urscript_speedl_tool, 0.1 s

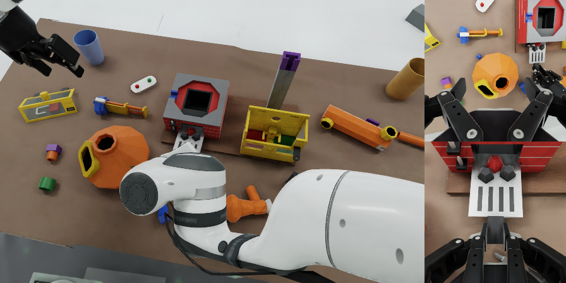R -79 718 298, 10 85 51, 98 0 -19, 25. L -317 463 404, 25 97 7, 94 -23 -24, 88. Camera 763, 1 89 46, 100 -1 0

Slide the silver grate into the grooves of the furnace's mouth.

speedl(in_tool([0.008, 0.000, 0.002, 0.00, 0.00, 0.00]), a=5) # right
rq_move(255) # right
speedl(in_tool([0.000, 0.000, 0.000, 0.00, 0.00, 0.00]), a=5) # left
rq_move(0) # left
